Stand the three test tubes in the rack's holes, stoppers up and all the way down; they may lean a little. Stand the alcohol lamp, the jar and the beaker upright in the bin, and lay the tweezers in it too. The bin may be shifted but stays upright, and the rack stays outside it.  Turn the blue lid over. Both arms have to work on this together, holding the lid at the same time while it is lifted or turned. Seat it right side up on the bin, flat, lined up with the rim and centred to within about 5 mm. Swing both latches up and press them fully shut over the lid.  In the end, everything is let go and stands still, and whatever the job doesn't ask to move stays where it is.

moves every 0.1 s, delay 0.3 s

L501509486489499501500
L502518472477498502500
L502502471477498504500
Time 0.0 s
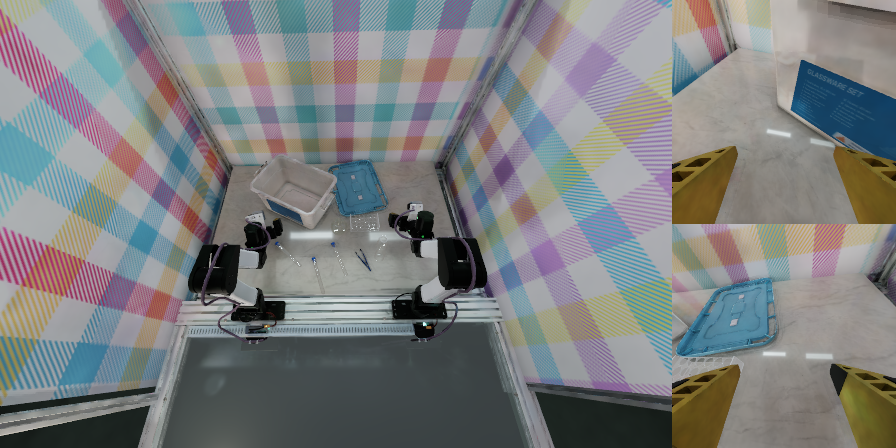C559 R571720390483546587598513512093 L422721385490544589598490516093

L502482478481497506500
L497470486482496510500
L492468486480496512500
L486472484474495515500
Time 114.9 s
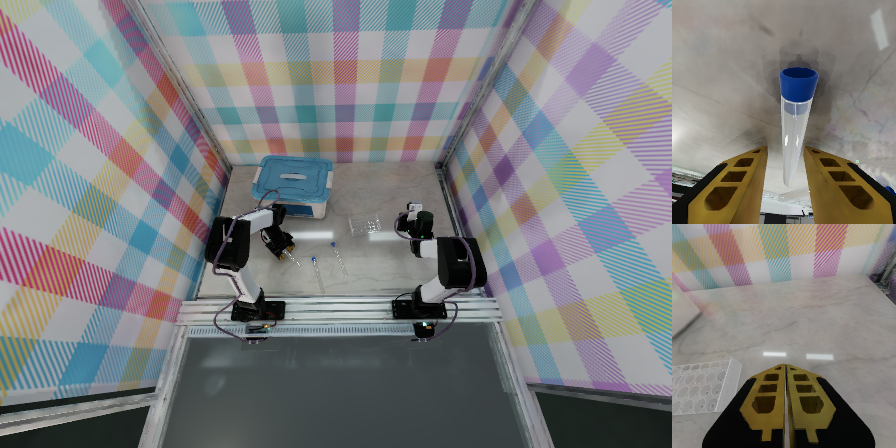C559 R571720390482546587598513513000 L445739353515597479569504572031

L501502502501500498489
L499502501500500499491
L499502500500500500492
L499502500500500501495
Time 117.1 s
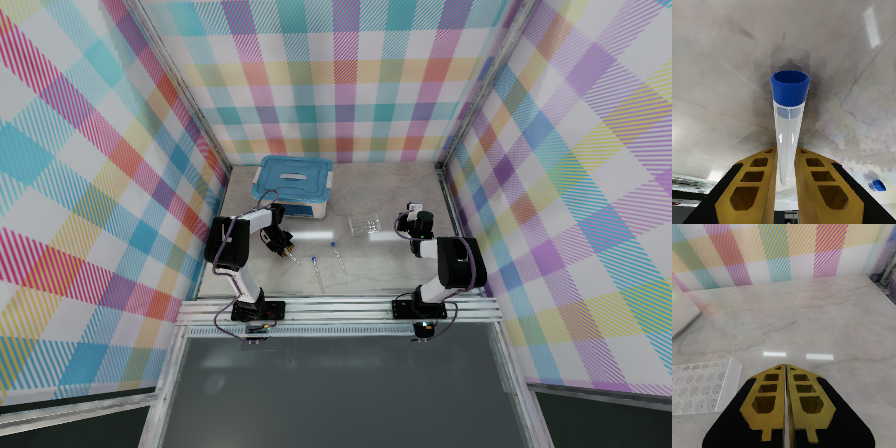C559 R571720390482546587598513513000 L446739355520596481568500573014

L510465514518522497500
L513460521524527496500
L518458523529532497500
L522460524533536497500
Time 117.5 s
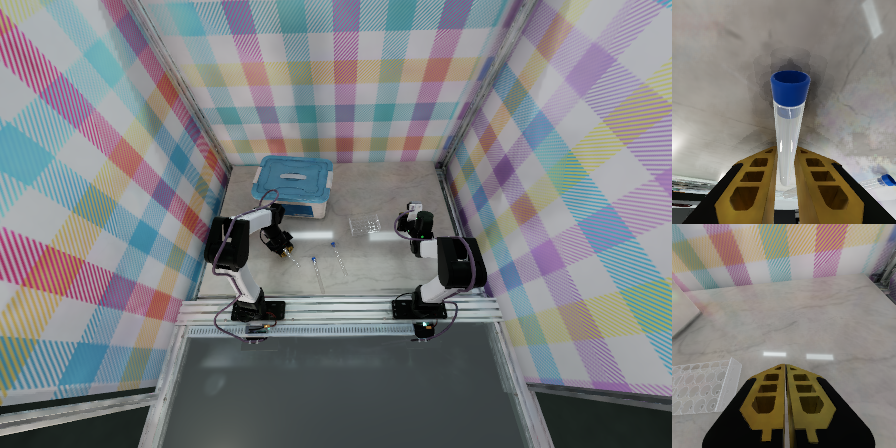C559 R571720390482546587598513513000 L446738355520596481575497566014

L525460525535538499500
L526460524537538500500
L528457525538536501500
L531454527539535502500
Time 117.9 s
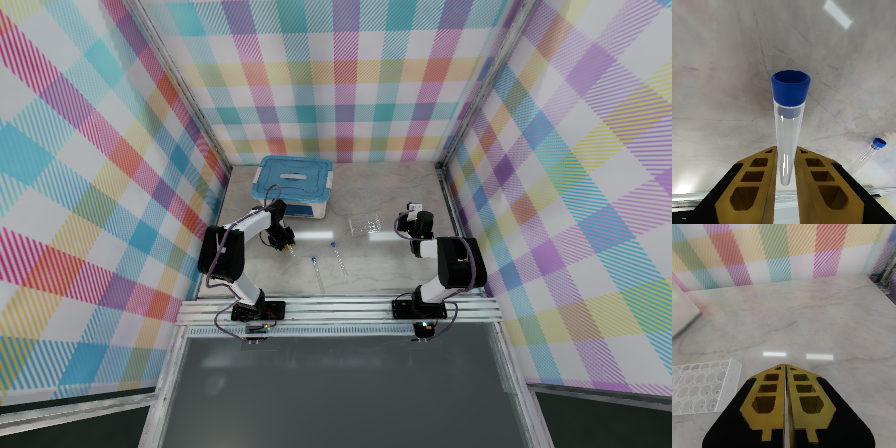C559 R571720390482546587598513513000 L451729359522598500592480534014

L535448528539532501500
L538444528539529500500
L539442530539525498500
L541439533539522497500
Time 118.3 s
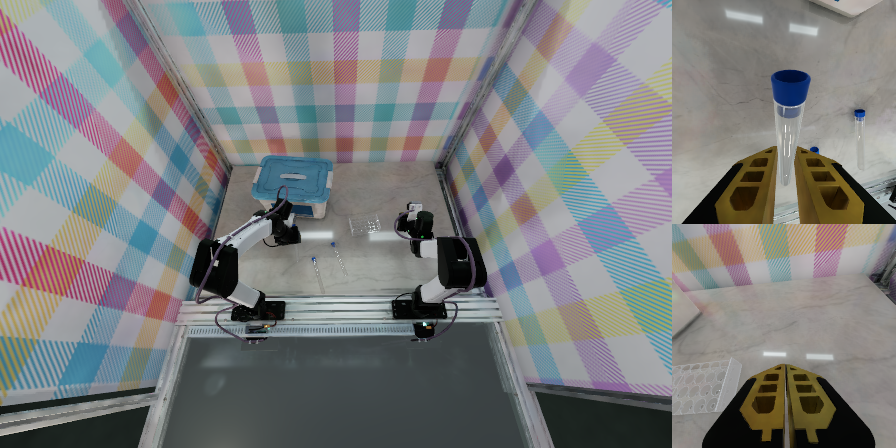C559 R571720390482546587598513513000 L458722362524596517597476498014

L550435538542522494500
L560429542545523491500
L575428542546524487500
L585430541545524485500
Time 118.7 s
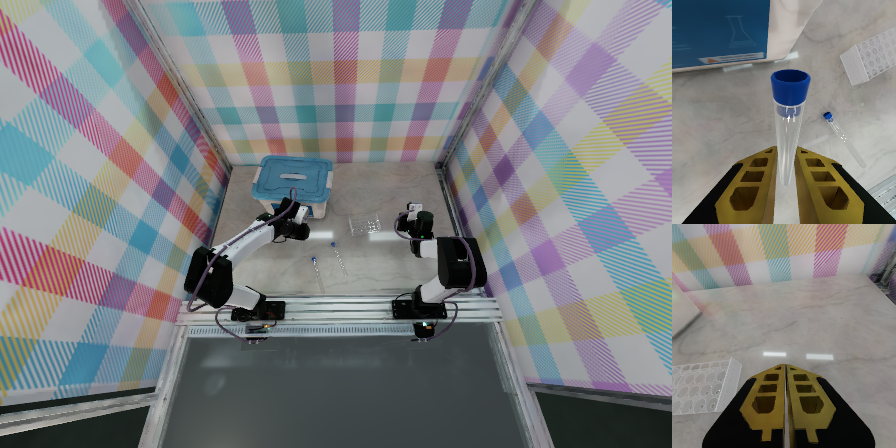C559 R571720390482546587598513513000 L470713368532587537591483463014

L585448535537522486500
L581460530531520487500
L566464523525515488500
L553463518520511489500
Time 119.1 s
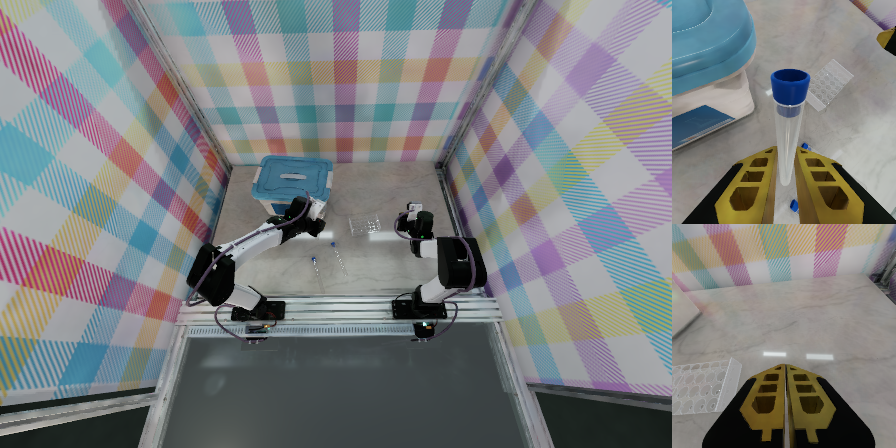C559 R571720390482546587598513513000 L490707374549571550577492437014

L539456514517507488500
L529452514515504488500
L523452512514503489500
L521454511512503489500
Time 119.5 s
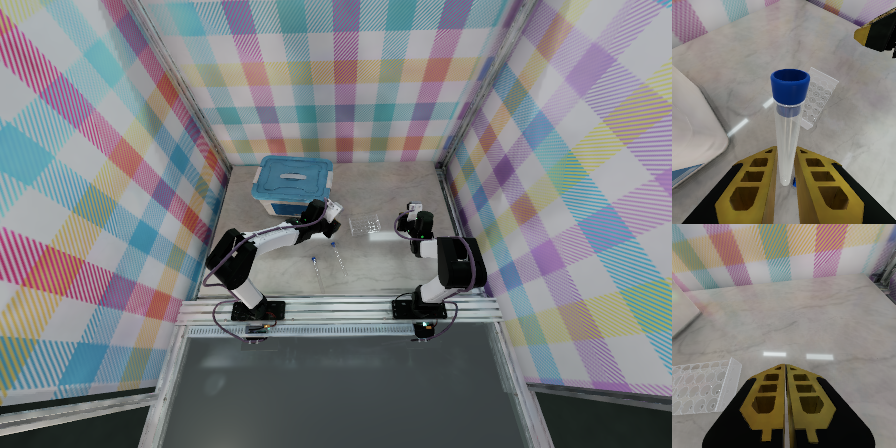C559 R571720390482546587598513513000 L502712377554567550570497428014

L520456510511502490500
L520456509511502490500
L518461508510502491500
L511472504507501493500
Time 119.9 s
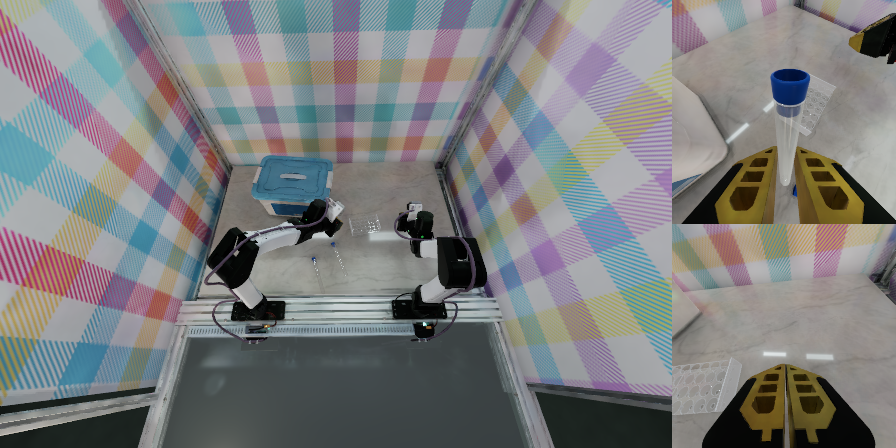C559 R571720390482546587598513513000 L504710378557564552569498427014

L504483502504501496500
L501489500
L500492499
L500492499
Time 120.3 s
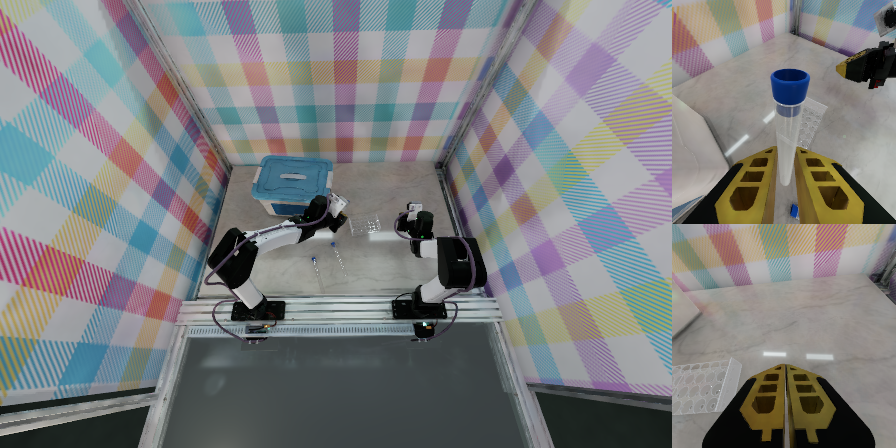C559 R571720390482546587598513513000 L508703380561557555567499426014

L500493499
L500496499
hold
hold
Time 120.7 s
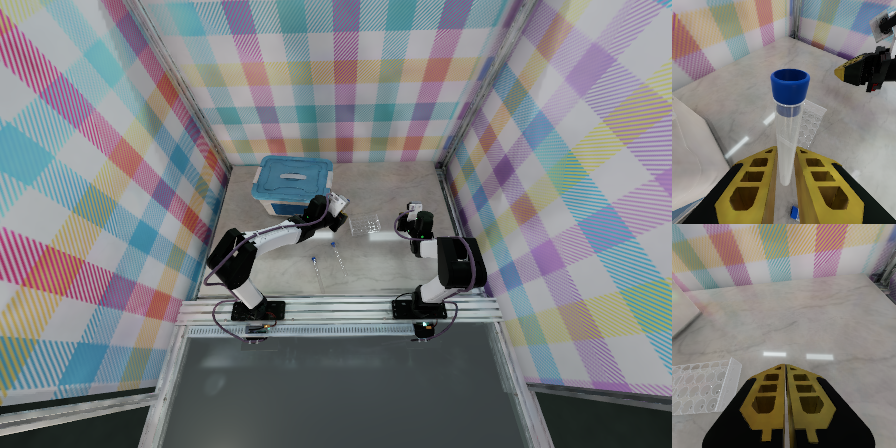C559 R571720390482546587598513513000 L508701380562555556567499426014

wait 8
L513484513508499491500
L527467525517498482500
L538472532519499480500
L544489533516499481500
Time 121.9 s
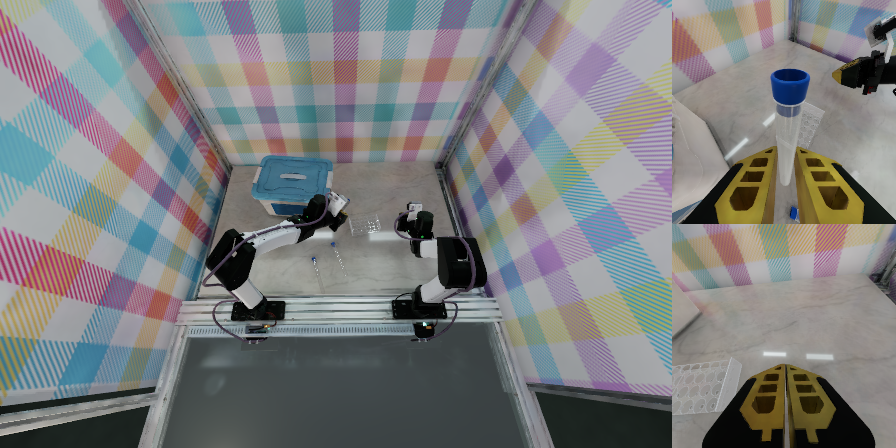C559 R571720390482546587598513513000 L509700380563554556567499426014

L539509528510499486500
L531518522506499490500
L519518515504498493500
L511517510503498494500
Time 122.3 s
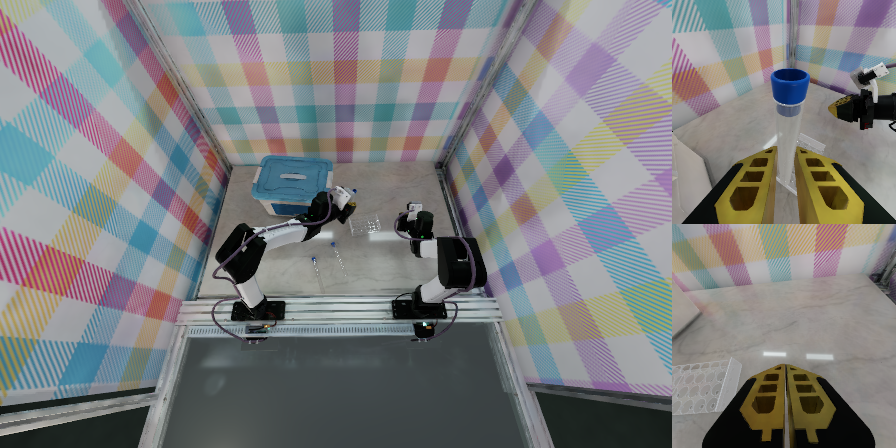C559 R571720390482546587598513513000 L520693389571532563566501425014

L505519506501498496500
L503525504499498498500
L501534502497497500500
L499541500495497502500
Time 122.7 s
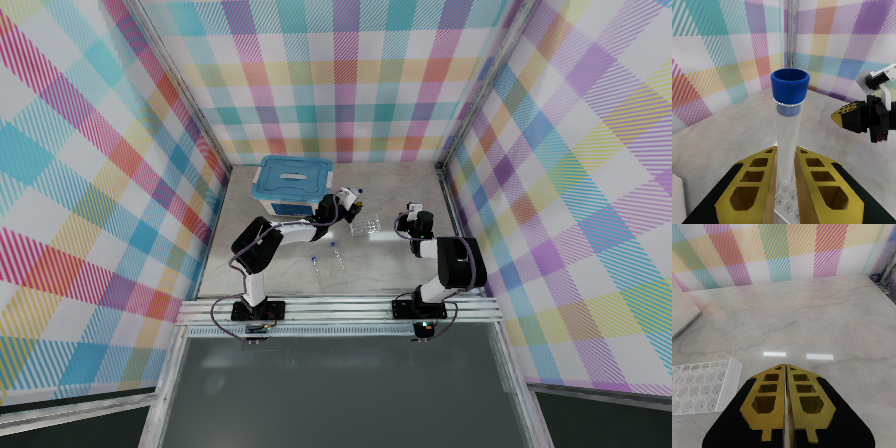C559 R571720390482546587598513513000 L525695392573524564565501424014

L498540499494498502500
L497536498494498503500
L497533498494498502500
L497532498495497502500
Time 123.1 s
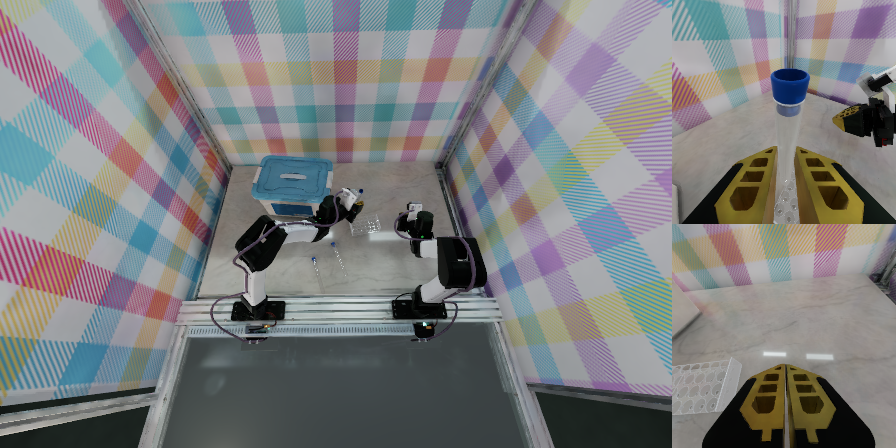C559 R571720390482546587598513513000 L526698393574523564565501424014

L496532498494497502500
L496533498494497503500
L497531498494498503500
L497519499497498502500
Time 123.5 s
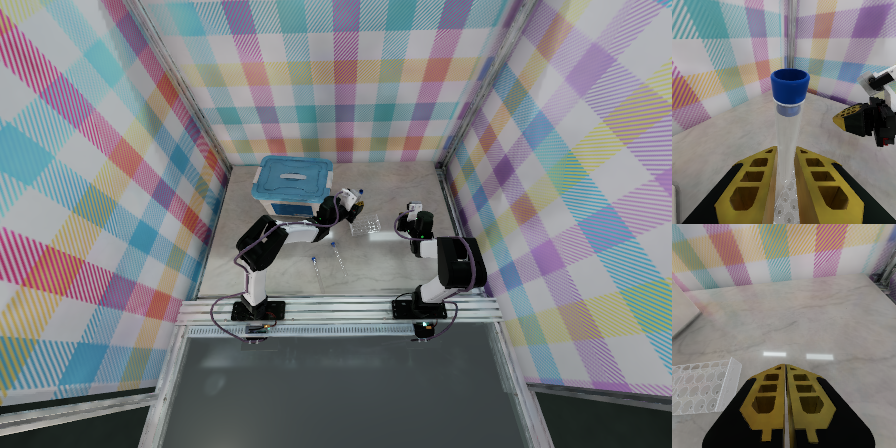C559 R571720390482546587598513513000 L526698393574522564565501424014

L498505500
L500496501
L501495501
L500496501
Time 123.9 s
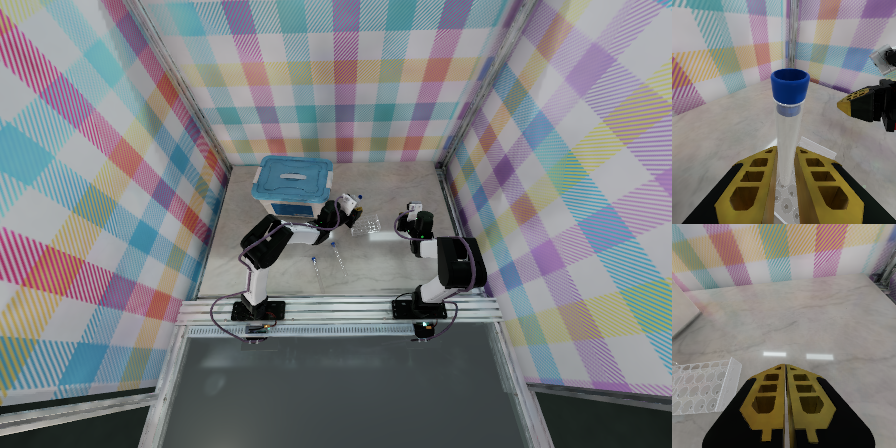C559 R571720390482546587598513513000 L525707392572529564567499425014

L500497501
L500498500
L500498500
hold
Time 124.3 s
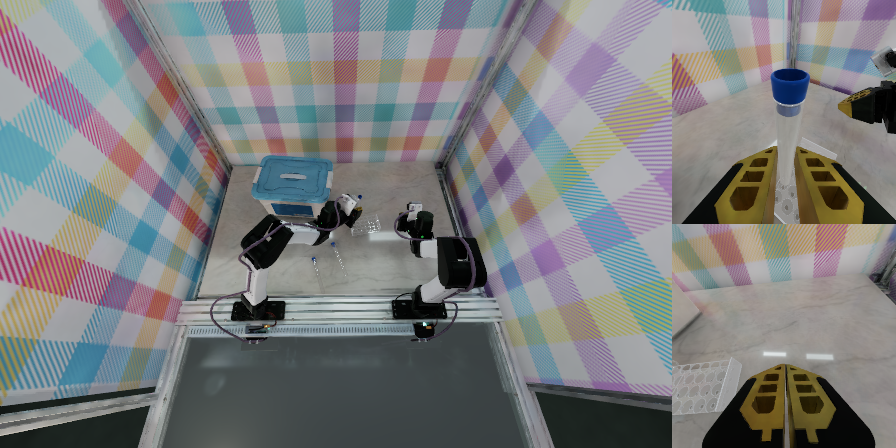C559 R571720390482546587598513513000 L525706392572527564567499426014

L500498500
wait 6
L500501501
L501504501
L501506501
L501508501
L500511501
L500515501500500500500
L500518500
L500521500
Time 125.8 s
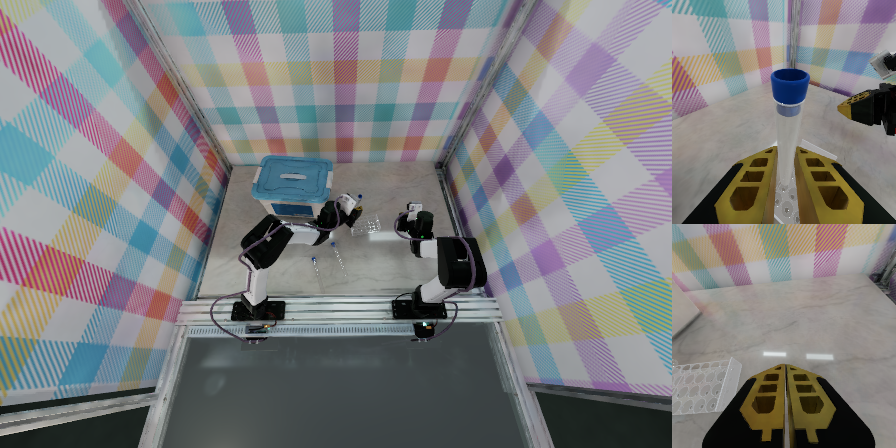C559 R571720390482546587598513513000 L525705392572525565567499426014

L499524499
L499526499
L498529499
L498531498497500503500
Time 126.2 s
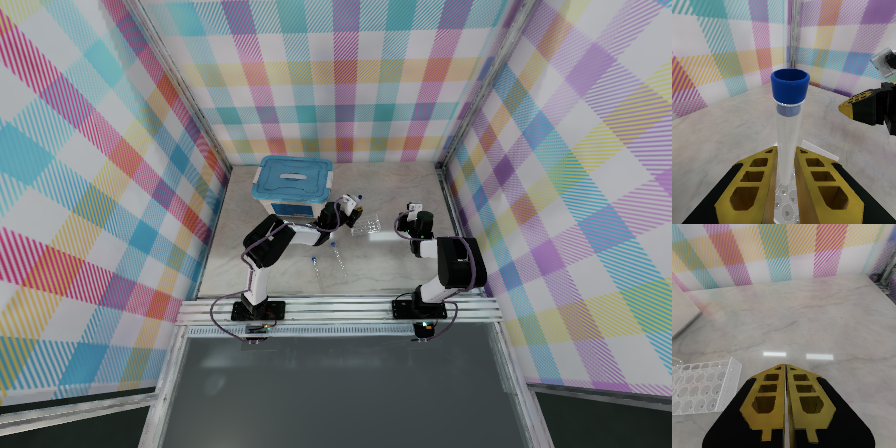C559 R571720390482546587598513513000 L525707393572524565567499426014

L498524498497500502500
L497524498497500503500
L497523497496500504500
L497523497496500504500
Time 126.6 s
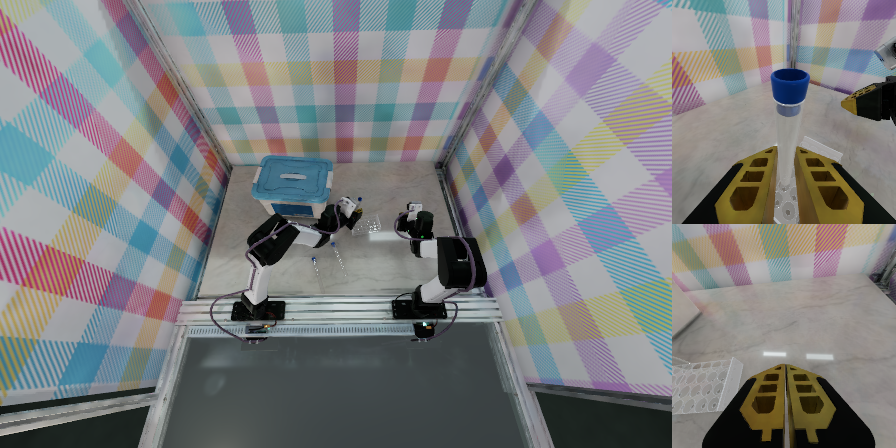C559 R571720390482546587598513513000 L526710393572523565567499426014

L497523497496500504500
L497523497496500504500
L497523497496500504500
L497522497495500504500
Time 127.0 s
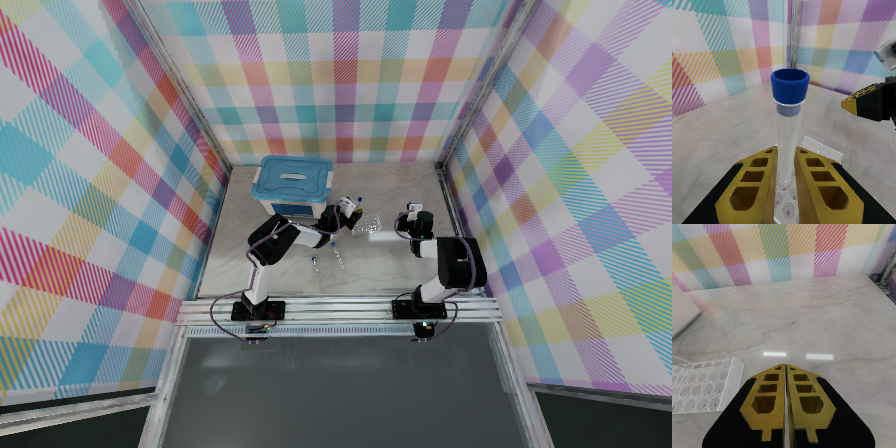C559 R571720390482546587598513513000 L526710393572522565567499426014

L497521497495500505500
L499510499497500503500
L500497501
L500498501
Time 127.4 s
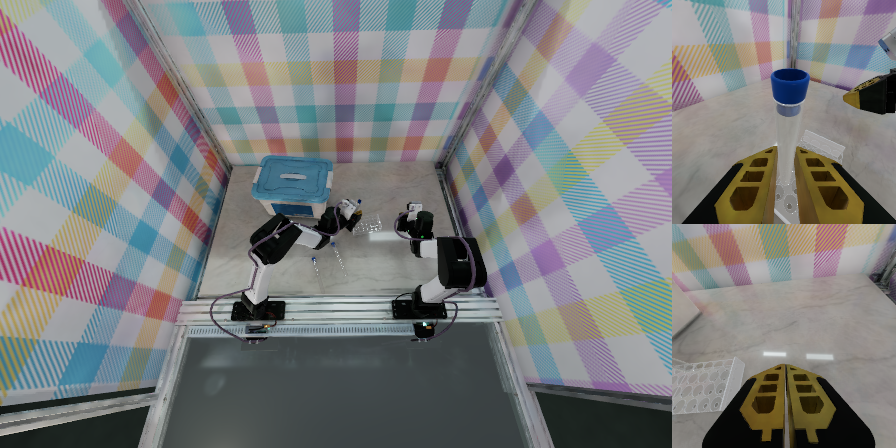C559 R571720390482546587598513513000 L525717392572527564567499426014

L500498501
L500498501
L500498501
L500498500
L500498500
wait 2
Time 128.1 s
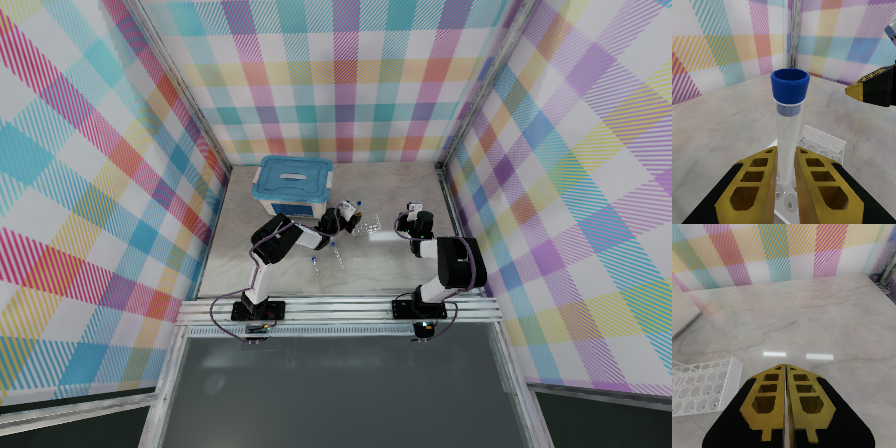C559 R571720390482546587598513513000 L525717392572527564567499426014

hold
hold
hold
hold
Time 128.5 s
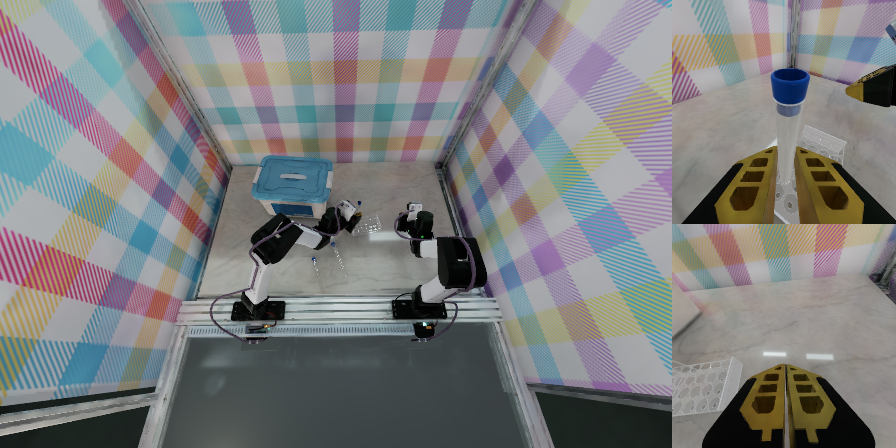C559 R571720390482546587598513513000 L525717392572527564567499426014

hold
R493507486492502508500 L500498500500500499521
R486513472485504516500 L500499500500500499521
R472511459479505525500 L501496501501501499514
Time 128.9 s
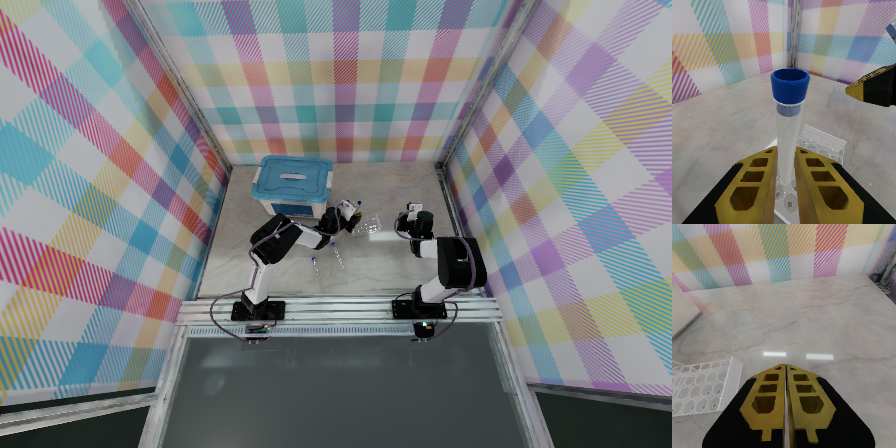C559 R571720390482546587598513513000 L525717392571528564567499426014

R459504453477505530500 L502488502504501496500
R450502458472506532500 L495482496504501496500
R448506461466508532500 L488478489504500497500
R449510466460511530500 L483471485504500496500
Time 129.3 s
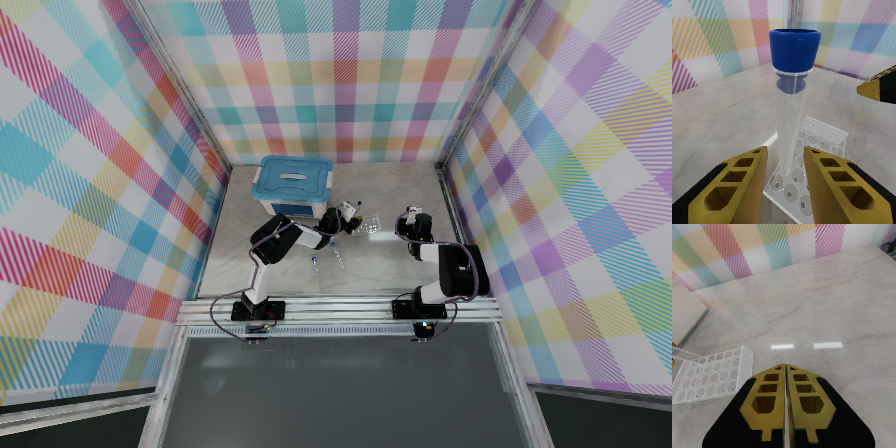C559 R564721382476553581595531508000 L524720391570533563567499426034

R451503472458515527500 L484459487505500495500
R453498472457518521500 L485461493505498495500
R456503468454520516500 L483471497503496497500
R461510459450523507500 L470485499499492499500
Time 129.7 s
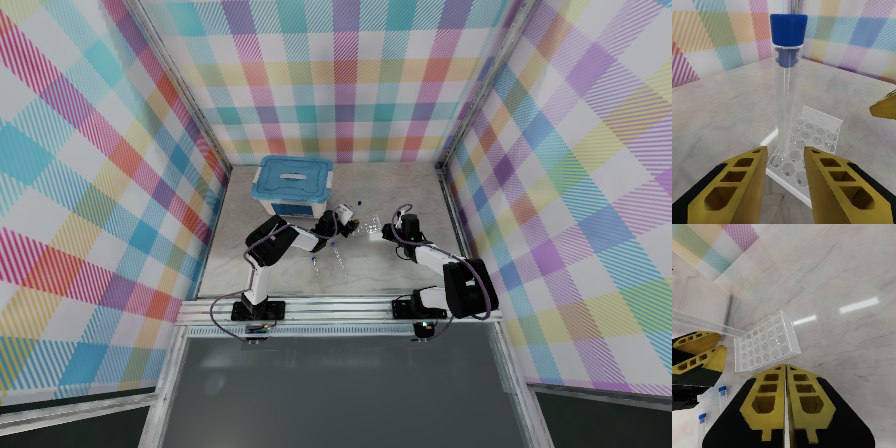C559 R546721373461567563582557490000 L519718386570534563567498426034

R467513452447525500500 L457493500496488501500
R468506447451521490500 L437494501495483501500
R468499444455516482500 L425490501496479500500
R463492443465502476536 L417493503497476499500
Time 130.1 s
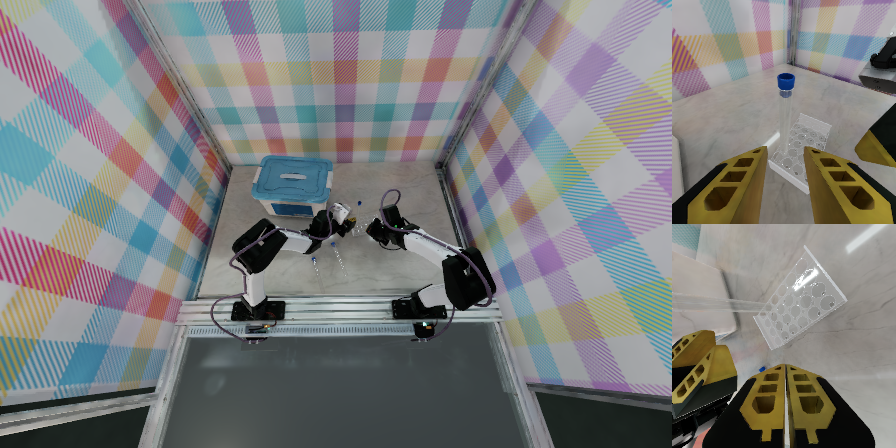C559 R528719366457583536570556456000 L513713383568534565569498428034

R459487445473490473536 L415496505498475498500
R462488449483477473523 L414502507498474498500
R465490455490467475500 L414505508498473498500
R477495461495461477500 L414504507499472497500
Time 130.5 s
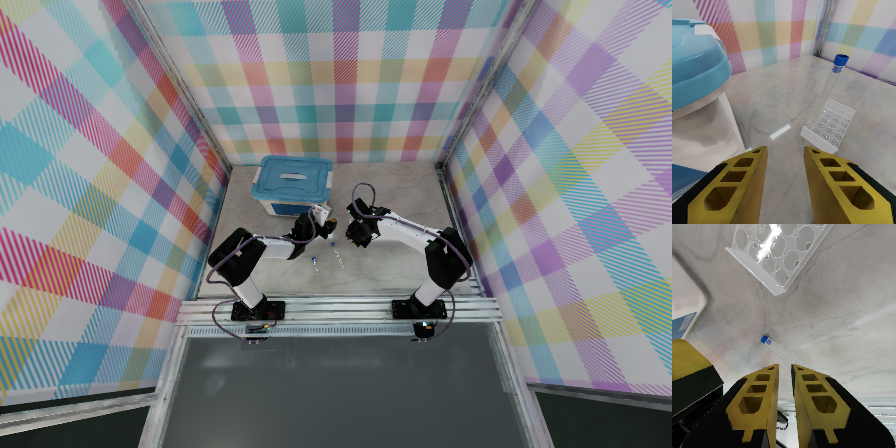C559 R507716355468595507576530442035 L489711383552539576583496444034

R484498466498457479500 L414503507501472496500
R488501470500455482500 L414504505501471496500
R488503472501454484500 L415503504503470495500
R485509473502459487500 L420500504504471495500
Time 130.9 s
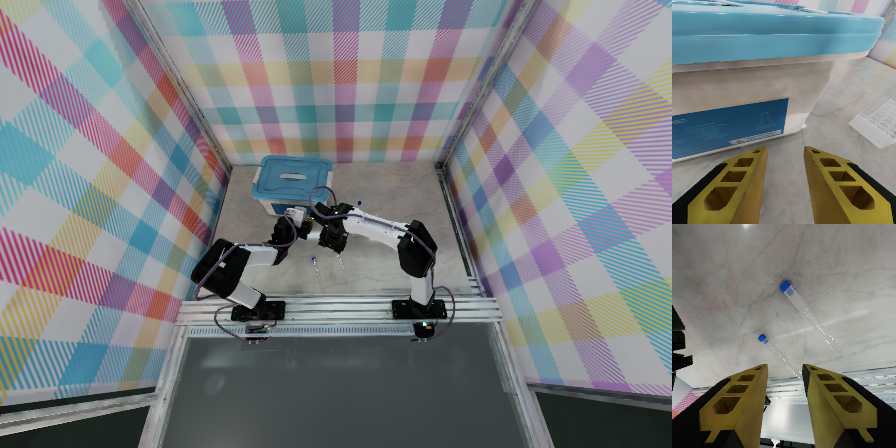C559 R488713344482598495595516473035 L461716384529543585595495470034

R482514474503463489500 L423499503505472495500
R495520477501473488500 L439496504505478496500
R507523480499481487500 L453497504505483497500
R515516489499489488500 L475496504505490498500
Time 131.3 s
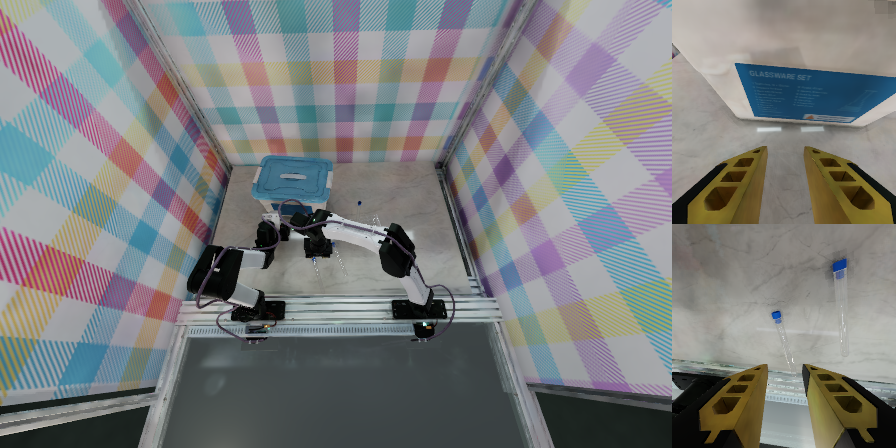C559 R477716336490599493598511514035 L434722384503547588600492501034

R517509495500494490500 L487496504504494499500
R517506496500496491500 L494497503504497499500
R517505495499497491500 L495496503504497499500
R516505495499497491500 L495496503504497499500
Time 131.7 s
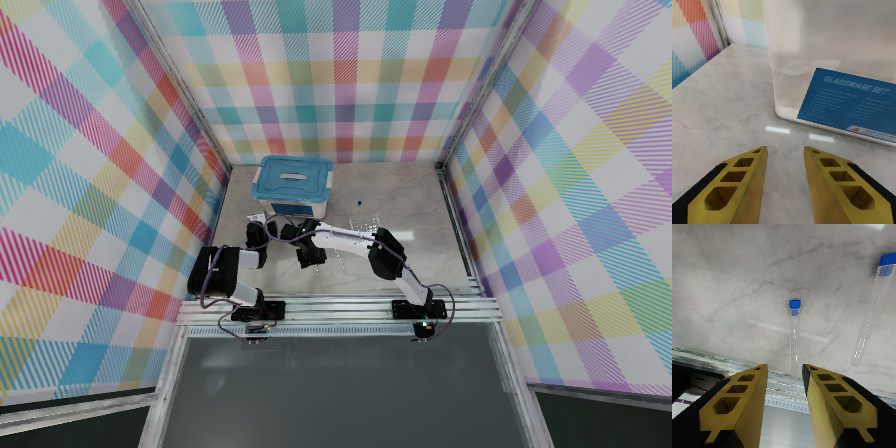C559 R475720332494599492596508527035 L424722384492546588599490514034

R516505495499497491500 L495497503503497500500
R516505495499498491500 L495497502503498500500
R513504495499499493500 L496497502
R509502496499499495500 L497498501
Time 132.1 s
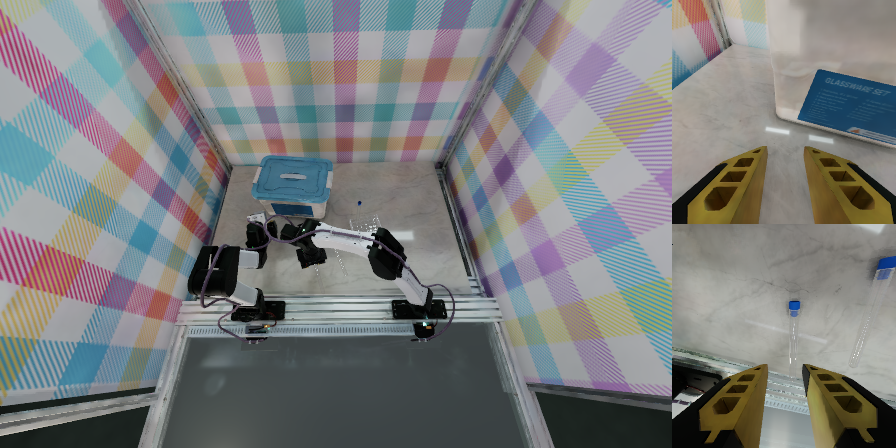C559 R476721332495600493596507529035 L424722384492545589598490514034

R506500498499500497500
R503500499
hold
hold
